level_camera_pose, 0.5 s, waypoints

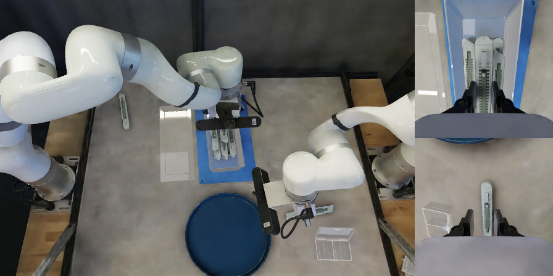R 260 893 202, 24 97 -8, -14 12 98, 29. L 41 874 484, 0 100 0, 100 0 9, 22. Camera 978, -1 90 43, 100 1 0
R565723300524597492486512598029 L510718371500600500600500509022

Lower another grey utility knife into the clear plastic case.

R566738301503599488483512598036 L510718371500600500600500509000
